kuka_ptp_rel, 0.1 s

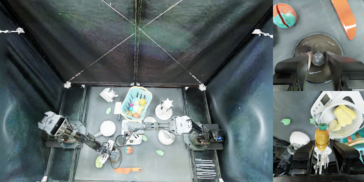R joints 0 34 -31 -1 103 -43, 2 -20 150, 3 -28 -96, 72 67 -17, 35. L joints -24 0 50 5 10 -6, -139 147 29, -19 -44 -88, -92 39 1, 24. Camera -211 11 1255, 43 -2 -90, 1 -100 2

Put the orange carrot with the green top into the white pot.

R: PTP_REL {A1 -0.08, A2 1.12, A3 -1.37, A4 -0.16, A5 0.48, A6 -0.89}
R: GRIP(27.8)
L: GRIP(14.2)
